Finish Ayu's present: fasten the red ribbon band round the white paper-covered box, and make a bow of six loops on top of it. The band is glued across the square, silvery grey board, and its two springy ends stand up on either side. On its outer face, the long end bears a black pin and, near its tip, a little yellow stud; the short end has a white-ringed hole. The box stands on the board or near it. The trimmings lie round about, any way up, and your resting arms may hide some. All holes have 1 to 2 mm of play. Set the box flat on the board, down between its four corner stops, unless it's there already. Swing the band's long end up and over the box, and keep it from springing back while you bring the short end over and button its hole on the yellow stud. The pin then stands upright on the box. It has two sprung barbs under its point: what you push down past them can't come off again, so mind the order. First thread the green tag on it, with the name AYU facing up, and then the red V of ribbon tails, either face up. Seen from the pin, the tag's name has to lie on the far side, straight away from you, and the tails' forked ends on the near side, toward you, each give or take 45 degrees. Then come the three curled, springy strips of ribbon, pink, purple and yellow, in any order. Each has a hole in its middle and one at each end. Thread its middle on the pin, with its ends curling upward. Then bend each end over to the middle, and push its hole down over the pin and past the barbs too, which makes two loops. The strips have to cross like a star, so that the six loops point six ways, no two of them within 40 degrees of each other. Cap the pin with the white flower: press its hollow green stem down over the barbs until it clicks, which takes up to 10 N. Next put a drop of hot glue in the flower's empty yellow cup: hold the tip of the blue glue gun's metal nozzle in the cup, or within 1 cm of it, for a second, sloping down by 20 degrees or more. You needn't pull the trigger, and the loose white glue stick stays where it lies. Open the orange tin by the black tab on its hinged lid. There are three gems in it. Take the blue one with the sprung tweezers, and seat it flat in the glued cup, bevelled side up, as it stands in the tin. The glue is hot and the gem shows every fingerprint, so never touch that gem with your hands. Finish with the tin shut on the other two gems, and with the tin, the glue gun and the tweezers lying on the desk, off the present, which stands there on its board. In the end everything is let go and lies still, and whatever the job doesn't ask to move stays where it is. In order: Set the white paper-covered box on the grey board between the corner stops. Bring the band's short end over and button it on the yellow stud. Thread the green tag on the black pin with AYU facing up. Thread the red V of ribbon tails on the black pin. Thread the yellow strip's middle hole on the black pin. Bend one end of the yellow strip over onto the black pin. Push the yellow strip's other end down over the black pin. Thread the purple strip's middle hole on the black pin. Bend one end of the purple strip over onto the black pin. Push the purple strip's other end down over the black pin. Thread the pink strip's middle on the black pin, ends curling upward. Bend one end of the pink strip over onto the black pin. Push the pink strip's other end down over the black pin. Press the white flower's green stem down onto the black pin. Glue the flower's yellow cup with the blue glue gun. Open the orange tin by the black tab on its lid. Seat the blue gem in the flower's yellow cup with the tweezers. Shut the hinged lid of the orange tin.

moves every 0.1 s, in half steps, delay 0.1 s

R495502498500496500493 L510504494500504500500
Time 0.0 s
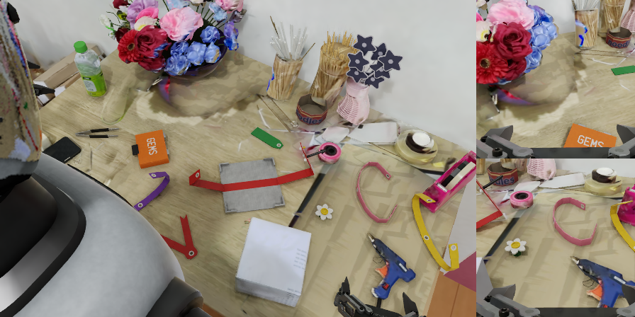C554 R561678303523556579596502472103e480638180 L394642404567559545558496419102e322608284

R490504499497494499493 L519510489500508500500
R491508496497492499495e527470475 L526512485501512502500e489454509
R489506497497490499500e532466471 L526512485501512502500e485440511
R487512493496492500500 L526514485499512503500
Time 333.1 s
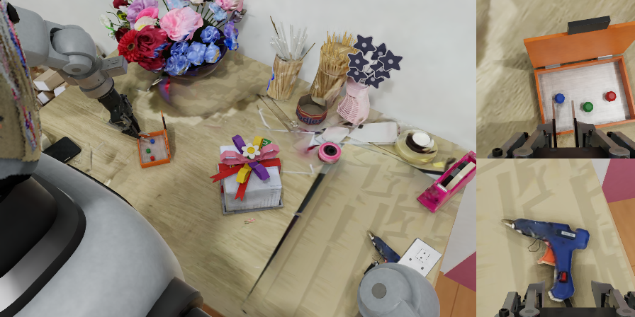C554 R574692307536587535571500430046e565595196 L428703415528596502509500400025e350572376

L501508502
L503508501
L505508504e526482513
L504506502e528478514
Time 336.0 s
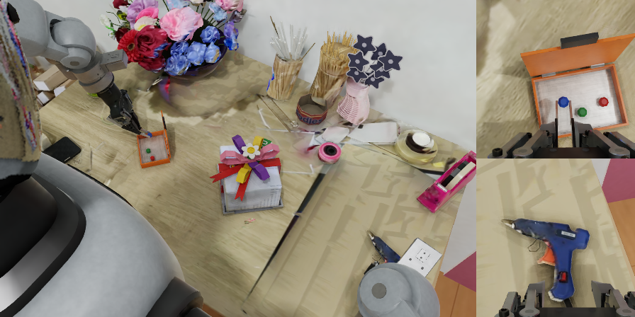C554 R574692307536587535571500430046e565595196 L430696412529596501507499400019e355561375

L518430439494510494500
L526434440494510494500e497448470
L531434446495510496500e514440476
L543440455498512501500
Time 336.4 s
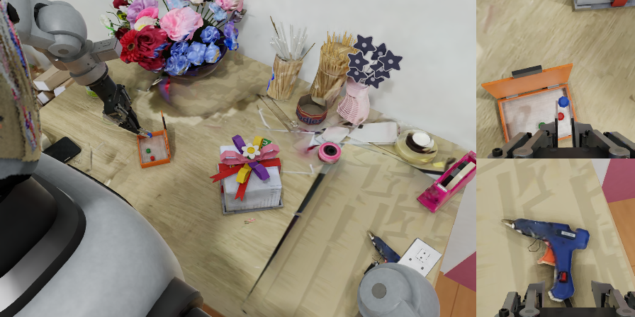C554 R574692307536587535571500430046e565595196 L434682401532594495500495400019e352552369

L555446460499514503500
L550462474501512502500e553448504
L533478486501508502500e555450503
L521488493502506503500
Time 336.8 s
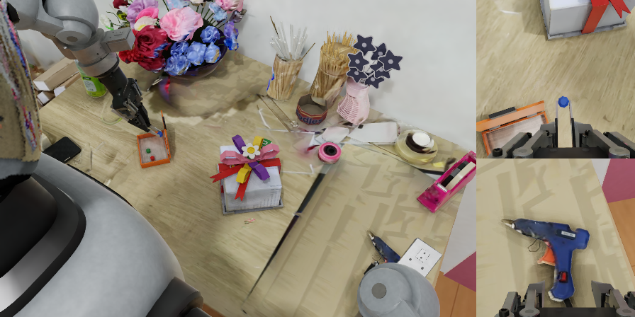C554 R574692307536587535571500430046e565595196 L443672394531595492493494400019e359543368

L526486492
L527486491501504502500e541468500
L525486491501506502500e549462497
L518490495
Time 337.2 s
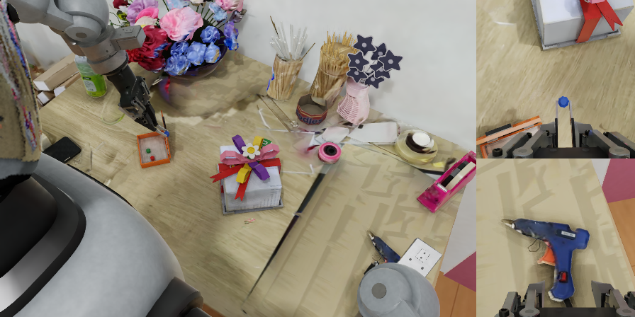C554 R574692307536587535571500430046e565595196 L449669392529595492490495401019e367537369

L519490494500504500500
L524486493
L526484492501504502500e543470494
L526484492501506502500e551466492
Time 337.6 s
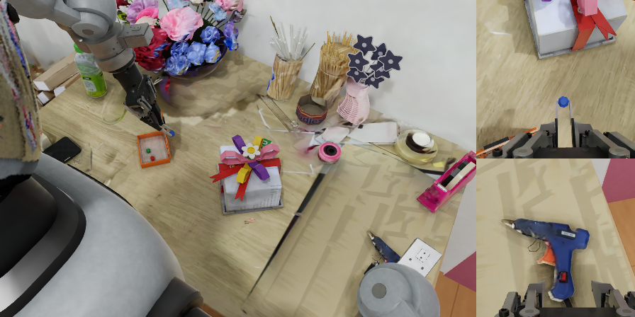C554 R574692307536587535571500430046e565595196 L453667390529595491487494401019e373533368

L523486496501506502500
L525486495501504502500
L521488497
L523488496501504502500
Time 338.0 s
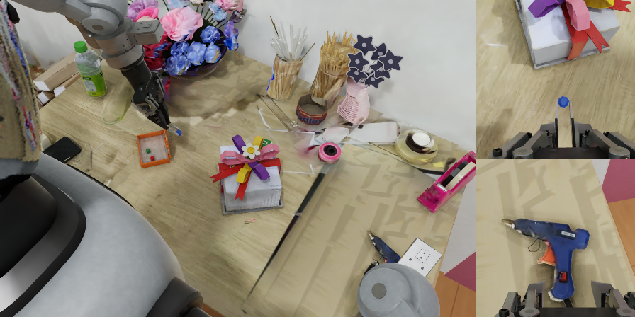C554 R574692307536587535571500430046e565595196 L457665389527596491485495401019e379529367

L525488495501506502500e539478492
L529484495503506501500e544474489
L525486495501504502500
L528484496500504500500
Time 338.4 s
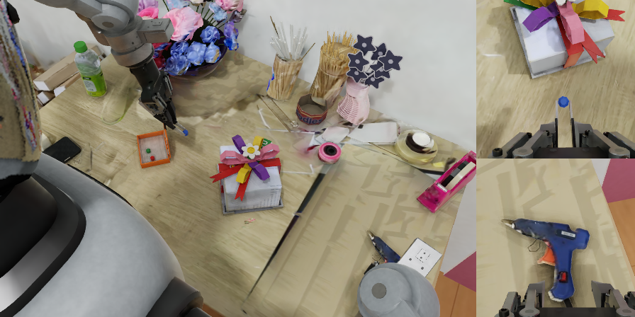C554 R574692307536587535571500430046e565595196 L462662387526596490481495402019e386525366

L528486496501506502500
L521490497e532484491
L523492496502504499500e532486491
L526492497502504499500
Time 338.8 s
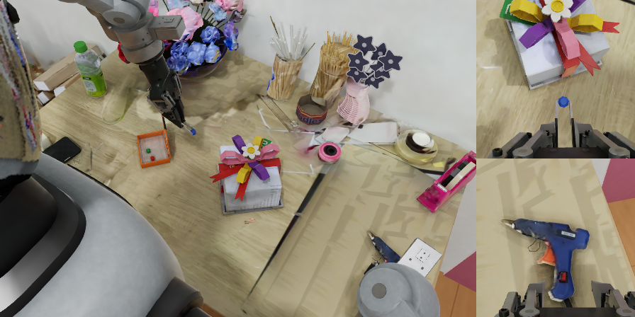C554 R574692307536587535571500430046e565595196 L466660386525596490478495402019e391523365

L530492497502506499500
L532492496502506499500
L530492497502506499500
L532490496500506500500
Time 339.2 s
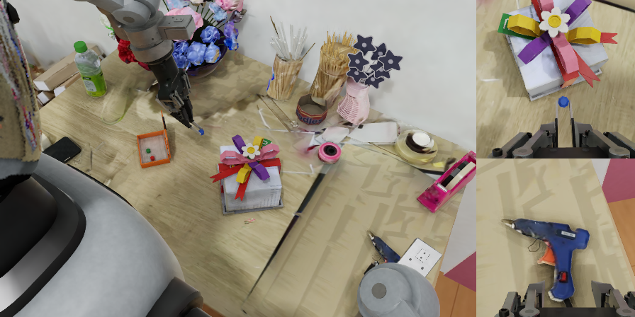C554 R574692307536587535571500430046e565595196 L471659385525596490475496403019e395522365

L523494496e530492492
L524496498502504499500e530492492
L525498500503506501500
L533496497502508499500
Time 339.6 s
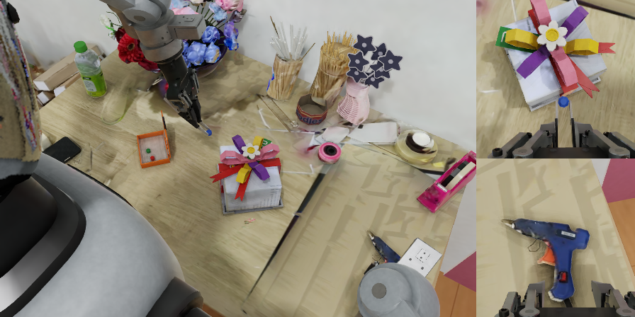C554 R574692307536587535571500430046e565595196 L476658384524596489471496404019e401521364

L535496496501506497500
L533496497502506499500
L533498497502506499500
L528498496502506499500
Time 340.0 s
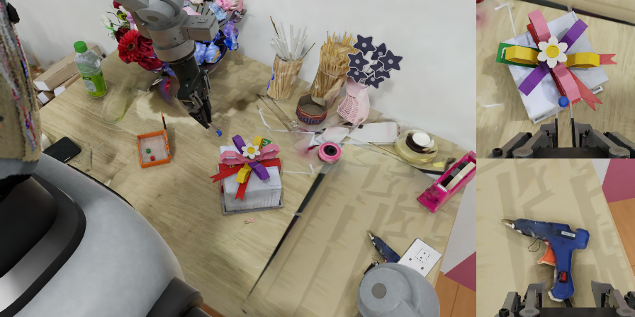C554 R574692307536587535571500430046e565595196 L482657383524596489468497405019e405522364

L526498497501506497500
L532496496501506497500
L533498497502506499500
L534496495502506499500
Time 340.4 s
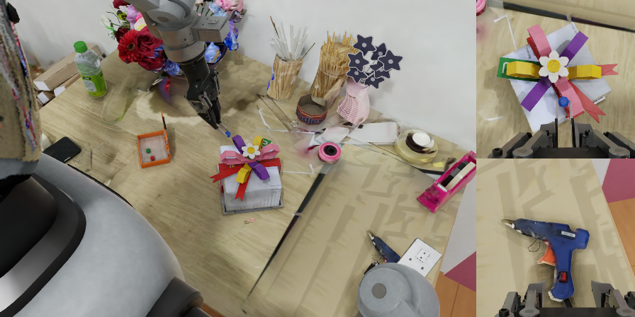C554 R574692307536587535571500430046e565595196 L487657382525596489464498407019e408522365

L532496496502506499500e511512512
L534498495502506499500e509514516
L529498498499506498500
L524502498
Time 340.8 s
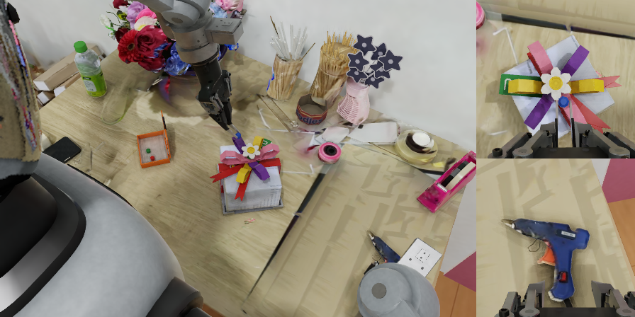C554 R574692307536587535571500430046e565595196 L493657381524596488460499408019e412524367

L525504500502504499500
L526506497502506499500
L524506498501506497500
L521506497e503514514
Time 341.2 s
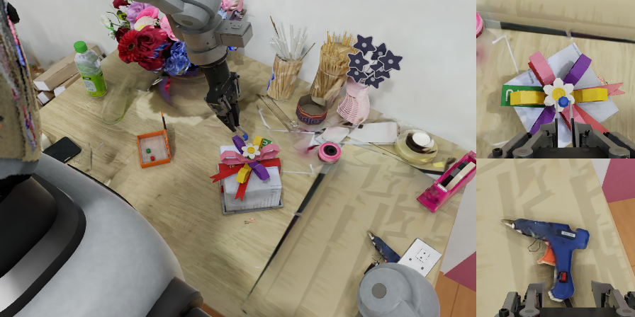C554 R574692307536587535571500430046e565595196 L496658381525596488457500410019e415525368

L515502498e498512513
L509504500
L505508502
L504512500
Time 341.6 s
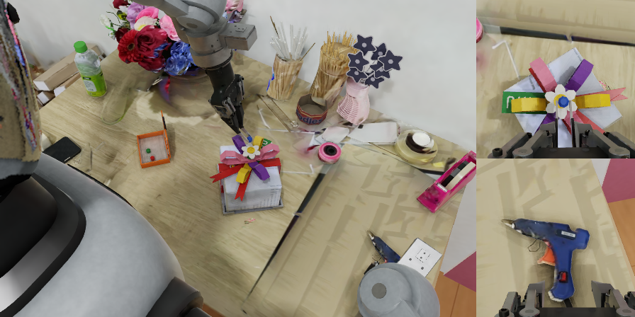C554 R574692307536587535571500430046e565595196 L498660381525596488457500410019e415527370

L504510500
L504508500
L504508500
L504506500
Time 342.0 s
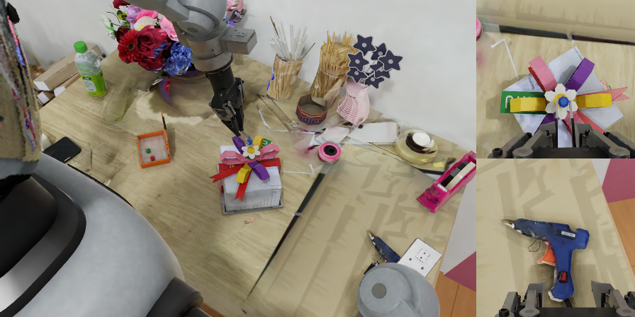C554 R574692307536587535571500430046e565595196 L498662381525596488457500410019e416529371

L504506500e497510511
L504506500e497510511
L504508500
L504508500
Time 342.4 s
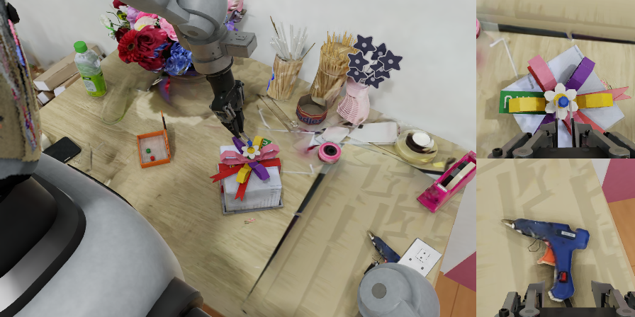C554 R574692307536587535571500430046e565595196 L498664381525596488457500410019e416530372

L504508500
L504506500
L504508500
L503508501
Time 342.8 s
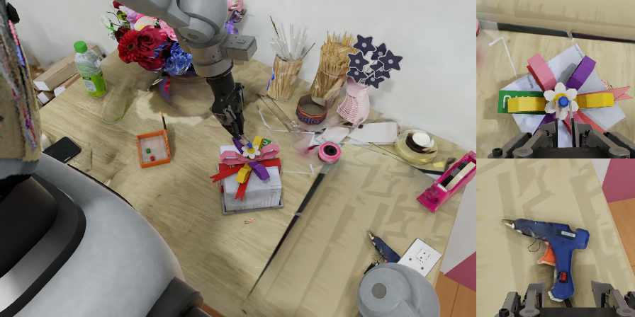C554 R574692307536587535571500430046e565595196 L499665381525596488457500410019e416531373

L503506501
L503504501
hold
hold
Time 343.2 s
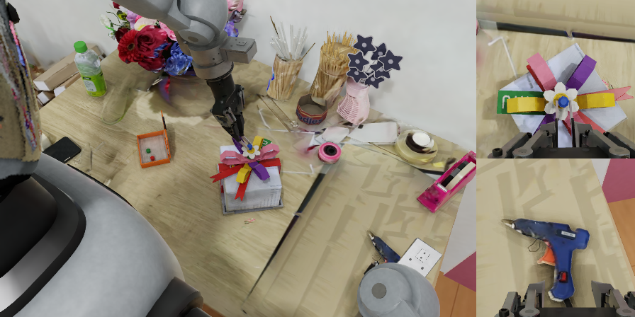C554 R574692307536587535571500430046e565595196 L499666380525596488457500410019e417531373

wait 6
L503502501
L504504500
L503504498
L502500499
L500502500
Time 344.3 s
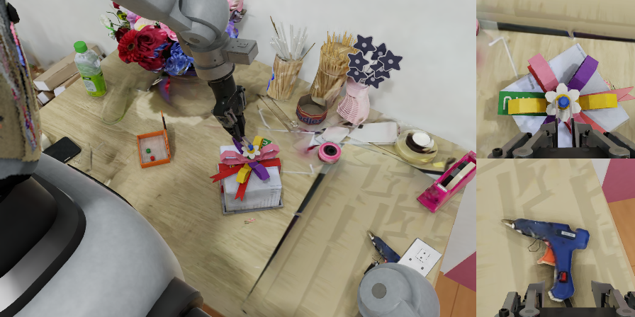C554 R574692307536587535571500430046e565595196 L499667381525596488456500410019e417532374

L500504500
L500506500
L500506500
L500506500
L500506500
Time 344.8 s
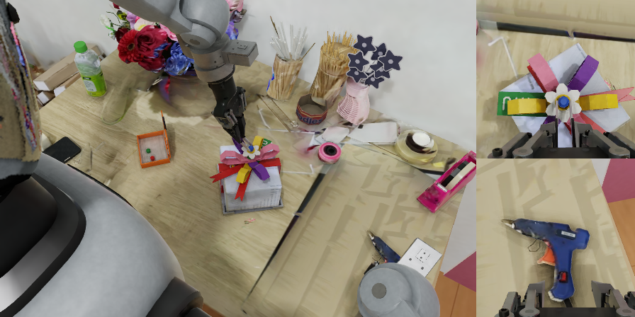C554 R574692307536587535571500430046e565595196 L499668381525596488456500410019e418532374

L500504500
hold
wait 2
L500500500501502502505
L500500500501502502505
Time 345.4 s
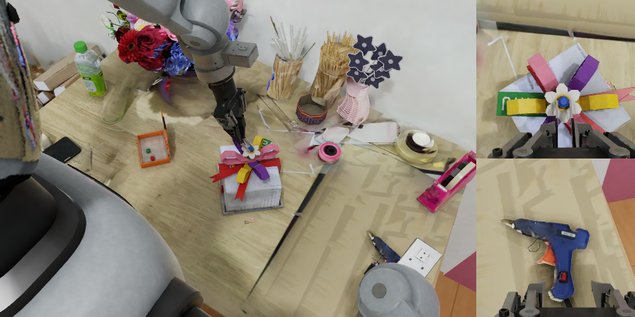C554 R574692307536587535571500430046e565595196 L499668381525596488456500410020e418533374

hold
hold
hold
hold
